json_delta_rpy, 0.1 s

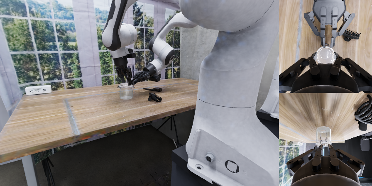R 594 126 98, -5 90 -44, -100 -4 2, 19. L 600 175 97, 2 -27 -96, -100 -6 0, 62. Camera -155 570 250, 81 -52 -25, -54 -84 0

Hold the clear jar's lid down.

{"right": {"position": {"x": 0.5, "y": -2.6, "z": -1.8}}, "left": {"position": {"x": 0.2, "y": -0.2, "z": 0.8}, "grip": 0.59}}
